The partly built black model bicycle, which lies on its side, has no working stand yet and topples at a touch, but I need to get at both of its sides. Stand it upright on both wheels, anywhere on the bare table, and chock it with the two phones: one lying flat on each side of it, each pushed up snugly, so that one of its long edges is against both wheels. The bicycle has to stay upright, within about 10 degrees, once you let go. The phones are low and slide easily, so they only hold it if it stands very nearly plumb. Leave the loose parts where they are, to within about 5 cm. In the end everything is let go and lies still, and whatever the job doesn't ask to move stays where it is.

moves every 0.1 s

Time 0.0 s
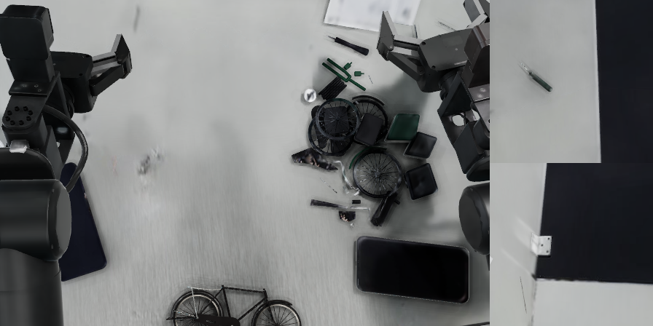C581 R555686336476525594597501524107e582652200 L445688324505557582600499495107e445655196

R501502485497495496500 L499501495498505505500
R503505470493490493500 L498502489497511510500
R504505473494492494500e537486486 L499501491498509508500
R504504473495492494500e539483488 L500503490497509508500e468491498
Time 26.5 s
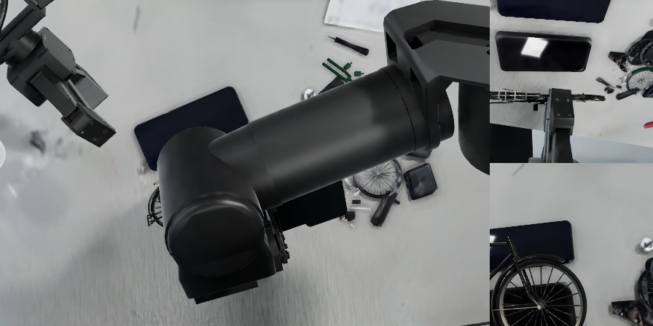C581 R487689281484581556524558422003e551618280 L459677288560563450527425439093e401610248

R495490517507495500498 L507502497500500500460
R495493512505496501498e498492504 L512505495500500500460
R497494510504496500498e498490506 L514505493500501500460
R498493510505497500498 L512504493500501500470
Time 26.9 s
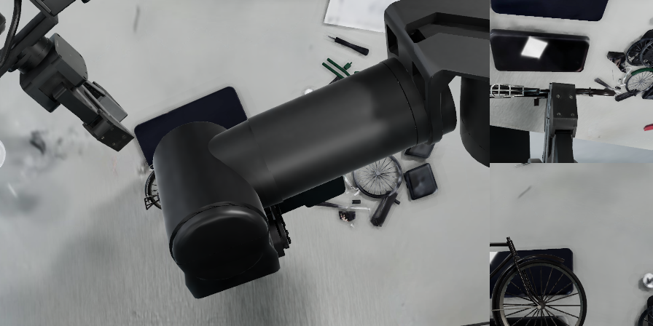C581 R486687287481577561527564428003e551616281 L462679287560563451528426439048e402611248

R498494507504498500498 L510502495500500499482
R498495506503498500498 L509502496500500499491
R497495506503497500498 L509503496
R497496506502497500498 L509503495
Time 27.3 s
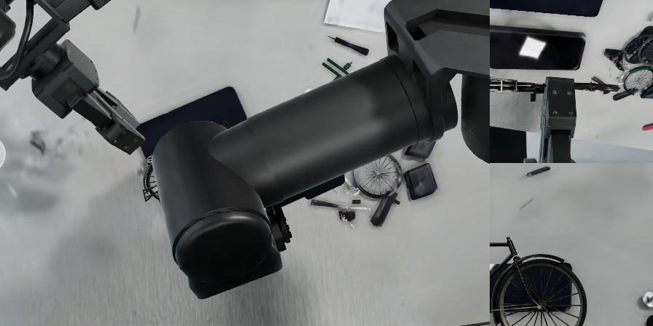C581 R485686289479574563529567431003e551616281 L465680286560563451528426439035e402613247

R498496506502498500498 L509502495
R499497504 L506501497
R500498502 L504500498
L502500499
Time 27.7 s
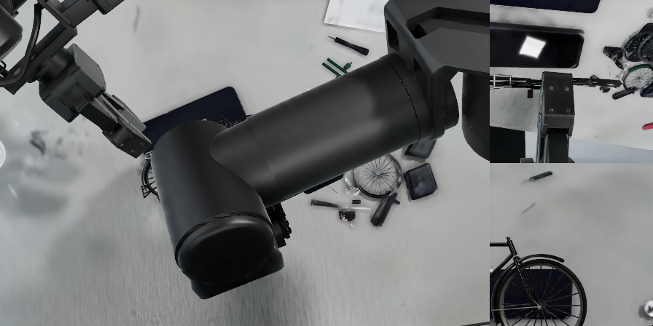C581 R484685290478573564529568433003e551615281 L467681285560563451528426439035e403613247

L502500499
L502500499
L502500499
L502500499
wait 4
L503504497500500500495
L505508494499500500495
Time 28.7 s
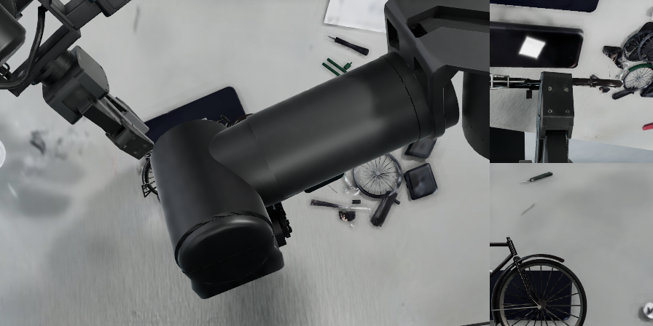C581 R484685290478573564530568433003e551615282 L468682284560563451528426439032e403614247

L506509492
L505508494
L502505497
L502503497
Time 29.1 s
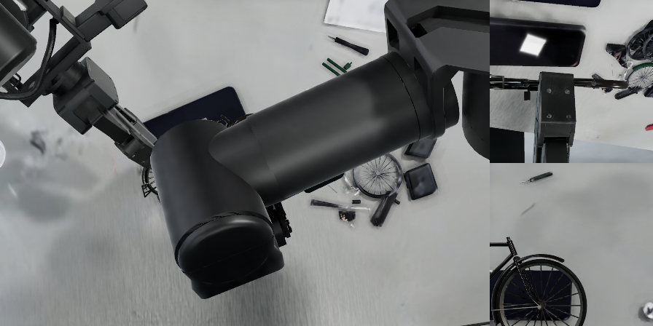C581 R484685290478573564530568433003e551615282 L469685282560563450528425440030e404616247

L503504497
L504505496
L504505496
L503503497
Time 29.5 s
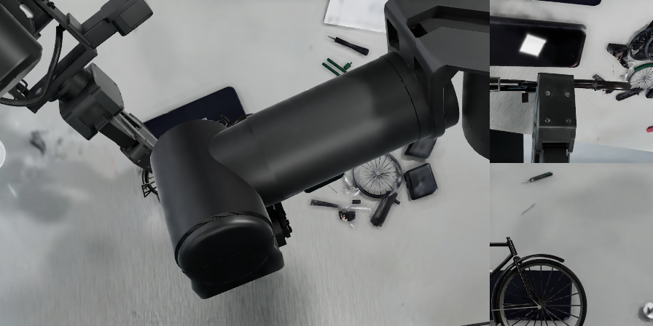C581 R484685290478573564530568433003e551615282 L471686281560563450528425440030e404617246

L502502498
L501501500500500499470
L501500500500500499470
L500500500500500500481
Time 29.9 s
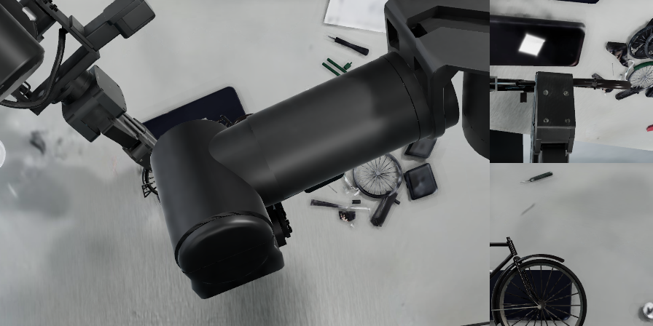C581 R484685290478573564530568433003e551615282 L471687280560562450527425439015e404617246

L500500500500500500486
L500500500500500500486
L500500500500500500486
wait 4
R500500500501500500514
R500500500501500500510
R500501500500500500507
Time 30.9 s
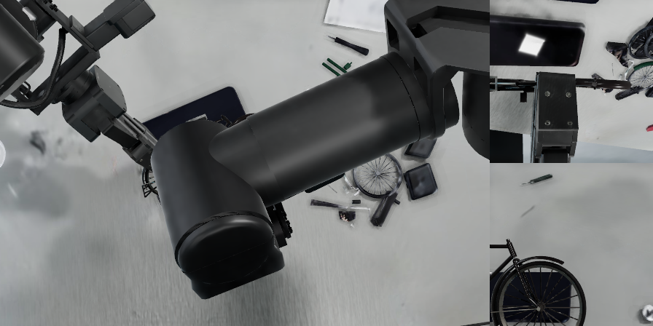C581 R484684291478573565530568433012e551615282 L471687280560562450527425439015e404617246

hold
hold
hold
R502492491
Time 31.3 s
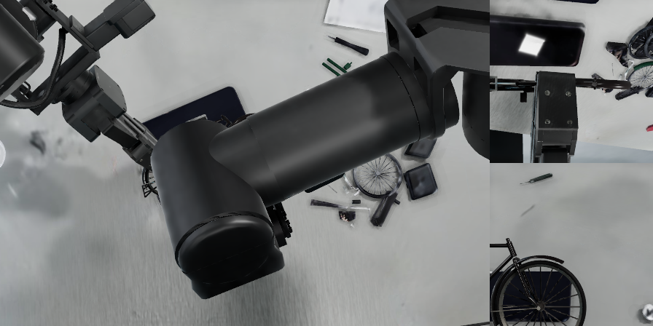C581 R485684290478573565530568433012e551615282 L471687280560562450527425439015e404617246

R505483484
R507492476496499499500e499491504
R509503473493499498500
R510516474490499497500
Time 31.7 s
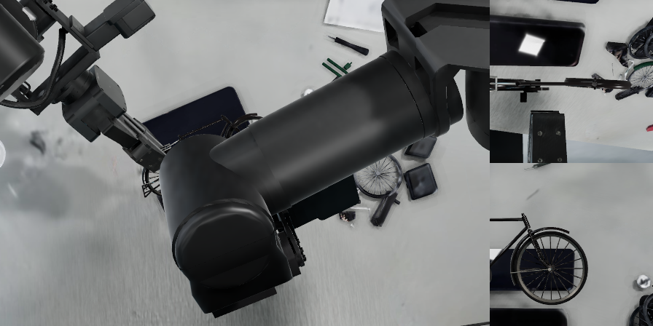C581 R488683280479578559531562428012e551613282 L471687280560562450527425439015e404617246

R508524476489499497500
R509529476488499496500e500503498
R505520483492500497500e496492503
R505517487494499498495
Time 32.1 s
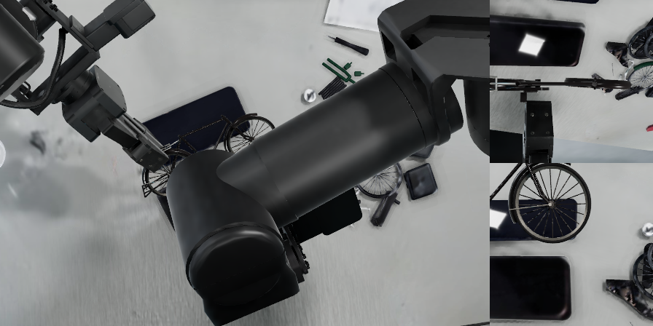C581 R491692272482586547534550421011e551615282 L471687280560562450527425439015e404617246

R506524481491499497495
R509529476488499496500e499501499
R507520484492499497500e497495502
R506518488494499498496
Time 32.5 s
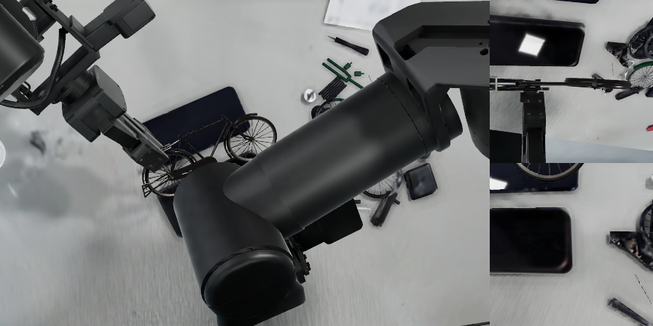C581 R494702265486592535537538415002e551616281 L471687280560562450527425439015e404617246

R507524481490499497500
R508527477489499496500
R507520485493500497500
R503509493497500499500 L499502500507500503490
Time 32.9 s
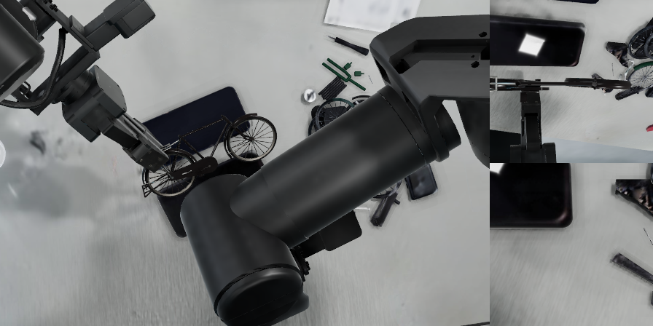C581 R496710259490596524539526412000e552618280 L471687281560564451528427438015e404617245

R500502497 L499505500514500506490
L500504498516500507490
L500503498516500507490
L500503498516501507490
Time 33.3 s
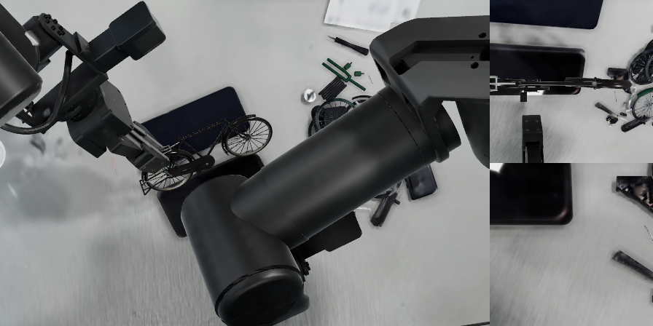C581 R496710258490597524539526412000e552619280 L471690281551579468535446423015e400617240

L500504498516501507490
L500504497517501507490
L500504497517501507490
L500504497516501507490
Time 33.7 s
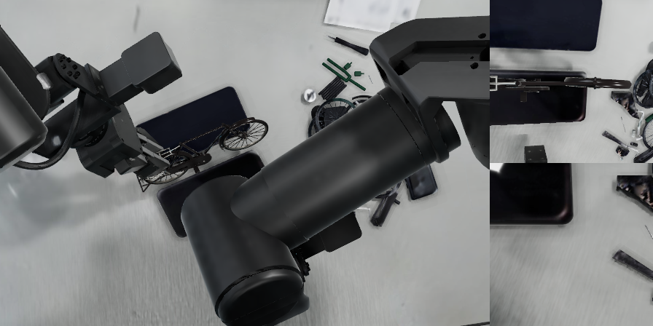C581 R496710258489597524539526412000e552619280 L470692281541590488539471413015e397618234

L500504498516500507490
L500504498516500507490
L500505497516501506490
L501507497509501504490
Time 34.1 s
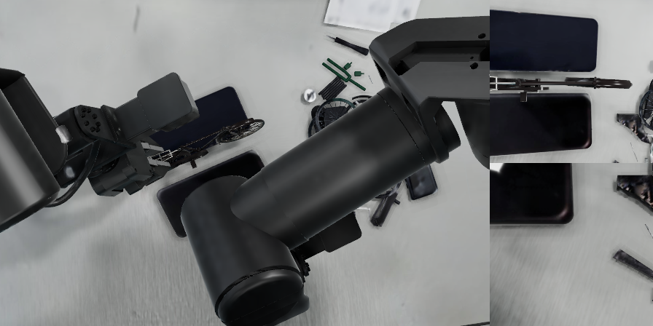C581 R496710258489597524540526412000e552619280 L470694280532594508541494409015e396620229

L501508497503500501490
L500507500
L499508499501500501490e499497501
L498509500e499497502
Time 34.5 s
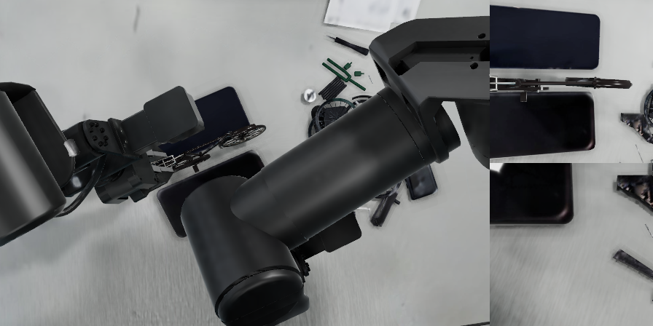C581 R496710258489597524540526412000e552619280 L471697279531594510541496409015e396621228

L498507501
L498504502
L499501502
L499500502
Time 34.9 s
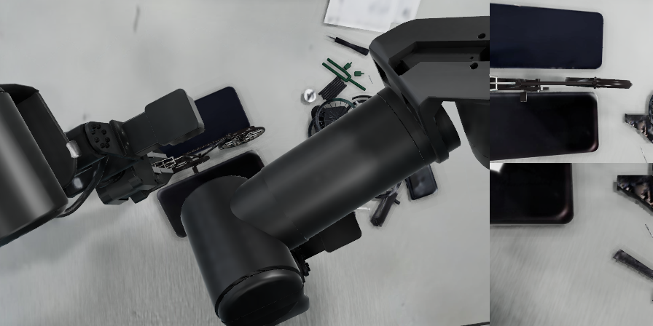C581 R496710258489597524540526412000e552619279 L470698279531595510540496409015e396621228

L499500502
L499500502
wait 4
R496510505 L498507501
R492518508 L496512501
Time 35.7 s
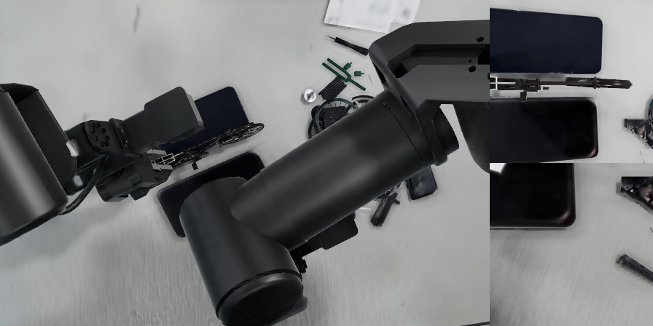C581 R495713260489596524540527412000e552620279 L470699281531594511541498409015e396621228

R495515506 L496511498
R496510505 L497507500
R495507509 L497505503
R496504510 L497504505
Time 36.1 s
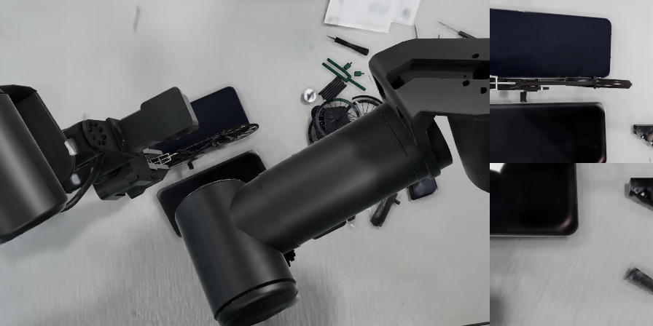C581 R493717262489597524540526412000e552624276 L468702282531595511541497409015e396621228

R497502509 L498502505
R497500510 L499500503
R497499510 L499501502
R497499510 L500502501
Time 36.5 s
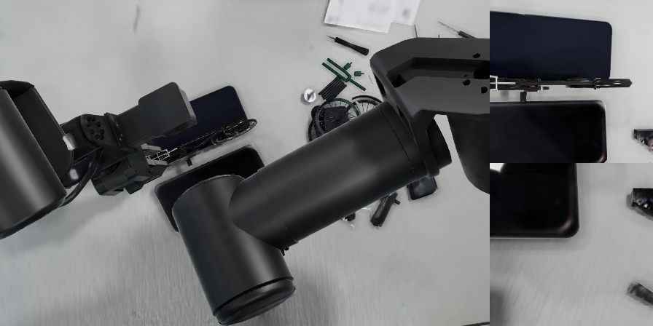C581 R491717265489597523540526412000e552624276 L468703283531595511541497409015e396621229

R497500510 L500502500
R498500509 L500502500
R499499505 L500503500
R500499503 L499503499
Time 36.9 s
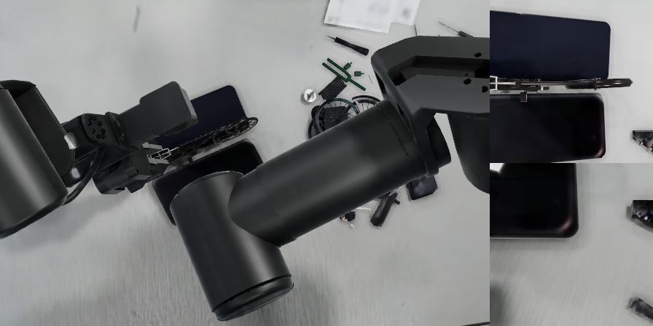C581 R491717267489597524540526412000e552624276 L468703283531594511541497409015e396621229

R500499503 L499502498
L499502498
L499502498
L498502498
L498502499
L499502498
L498501498
L498501498
L499501498
L499501498
L499501498
L499501499
L499501499
L499501499
L499501499
R499500502500500500509 L499501499500500500509
R498500505
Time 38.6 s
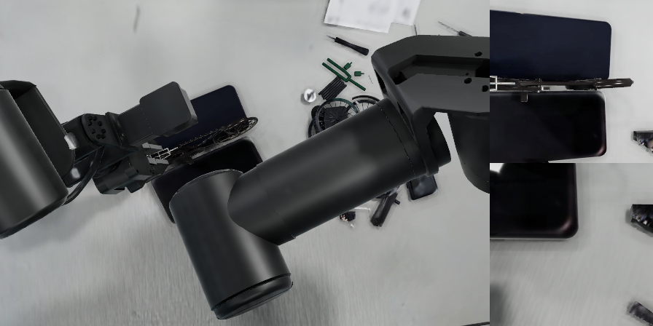C581 R490717268489597524540526412000e552623276 L468703283531594511541497409015e396621229

R498500505
R498500503
R498500503
R499500502
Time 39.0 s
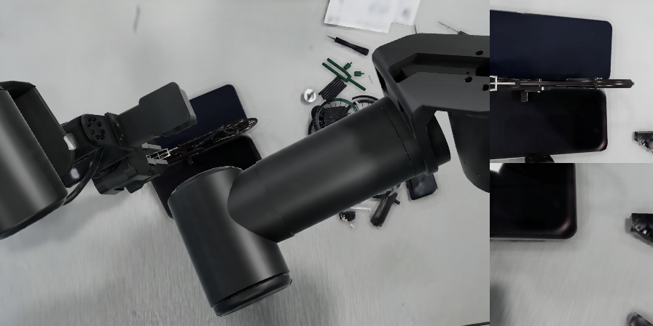C581 R490717269490597524540526412000e552623276 L468704283531594511541497409016e396621229

hold
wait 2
R500500499
R500500497 L499500501
R501500495 L500500501500500500514
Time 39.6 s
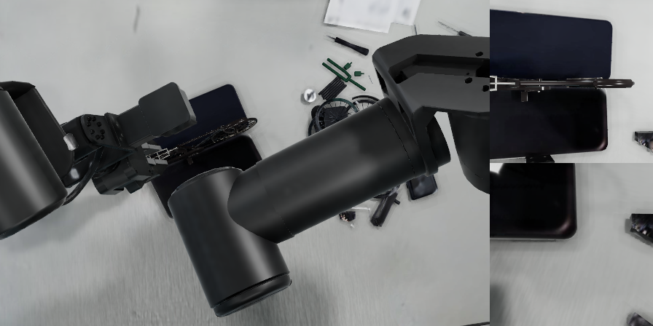C581 R490717269489596524540527412000e552624276 L468704283531594511541497409017e396621229

R503500492 L500500501500500500510
R503501492 L500500501500500500506
R501501494e498497501
R500500496e497496502
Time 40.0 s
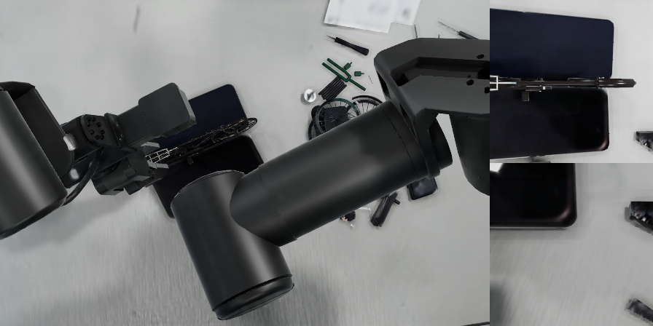C581 R491717267489597524539526412000e552624276 L468704283531595511541497409025e396621229

hold
hold
hold
hold
hold
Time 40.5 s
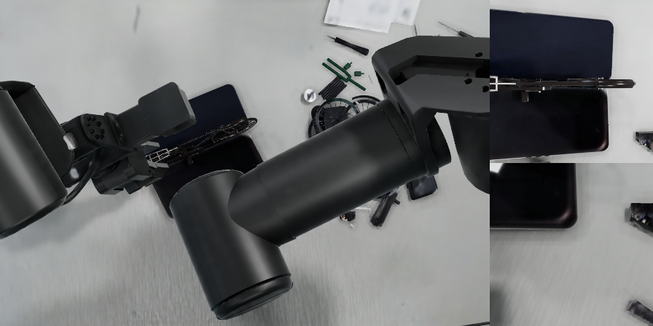C581 R491717267489597524539526412000e552624276 L468704283531594511541497409025e396621229

hold
hold
R502494495500500500490 L498491499500500500510
R504488491 L496483499500500500510
R505480487 L495474500501500500515
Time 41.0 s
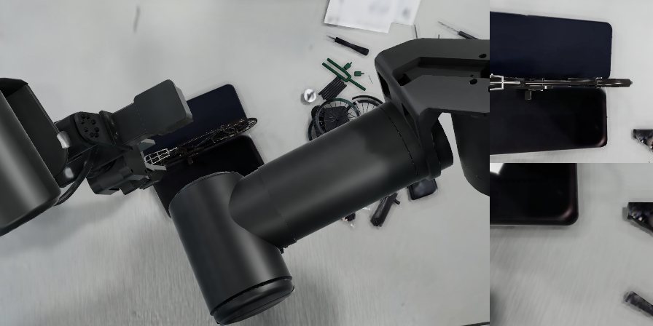C581 R492713265490596525540527412000e553624276 L467700283531595510541497409035e395619228

R506474486e504499502 L495469499501500500510
R505469484e502495504 L494461499501500500514
R505465489 L493456500501500500509
R502479494 L496472502501500500506
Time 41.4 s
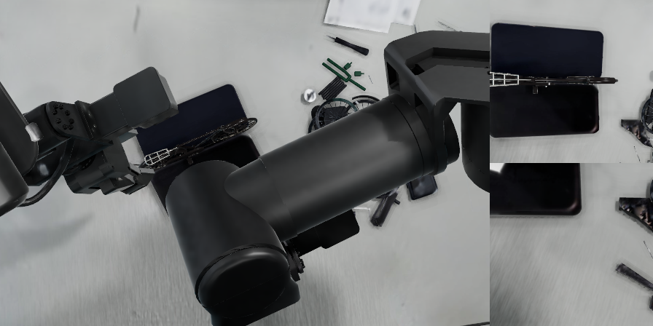C581 R494702259490597524540526412000e554624277 L464686282531595511541497409049e392614228

R500493500e499494504 L498489502
Re499495503
hold
hold
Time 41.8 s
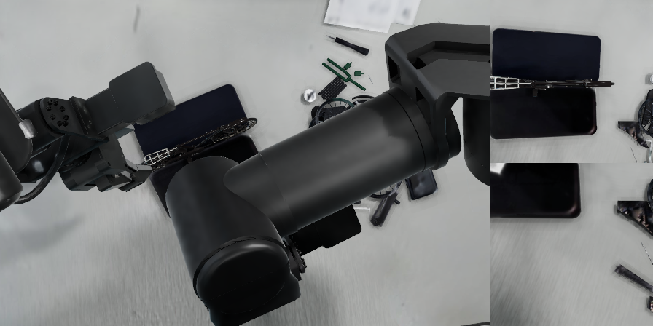C581 R494701259490597524539526412000e554622278 L464684282531595511541497409050e391613228

hold
hold
hold
hold
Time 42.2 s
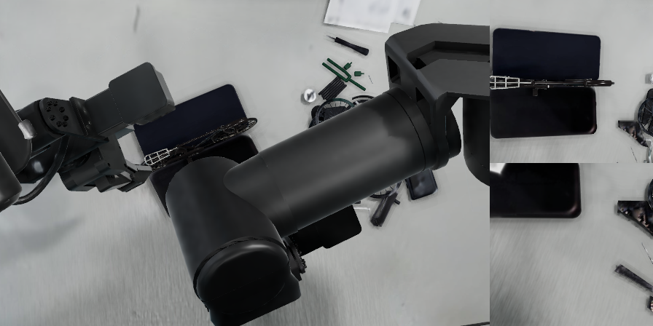C581 R494701259490597524539526412000e554622278 L464684282531595511541497409050e391613228

hold
hold
hold
hold
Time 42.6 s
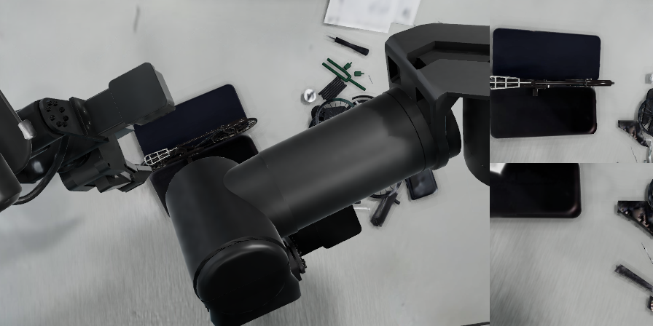C581 R494701259489597524539526412000e554622278 L464684282531595511541497409050e391613228

hold
hold
hold
hold
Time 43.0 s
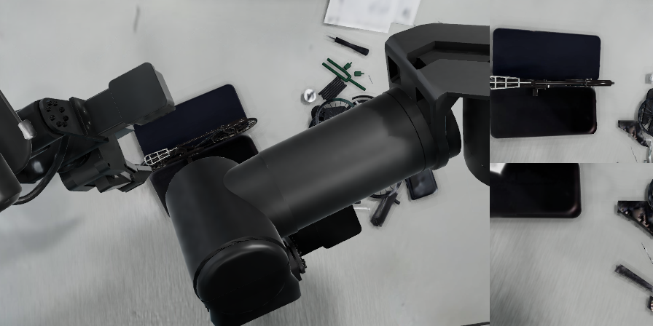C581 R494701259489597524539526412000e554622278 L464684282531595511541497409050e391613228

done
